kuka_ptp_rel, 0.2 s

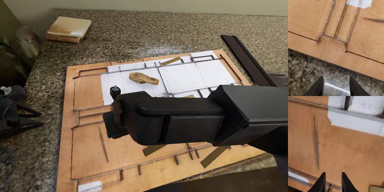R joints -79 -4 84 -87 -110 -70 59, 396 151 103, -3 28 -96, 29 -92 -28, 20. L joints 54 -68 -50 77 81 -57 -65, 437 389 129, 23 -45 -86, -88 -47 1, 33. Camera 284 110 506, 50 -11 -86, -9 -99 8

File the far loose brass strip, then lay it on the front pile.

R: PTP_REL {A1 -0.67, A2 0.10, A3 0.20, A4 -0.26, A5 -0.19, A6 -0.11, A7 0.00}
R: GRIP(19.6)
L: GRIP(34.0)
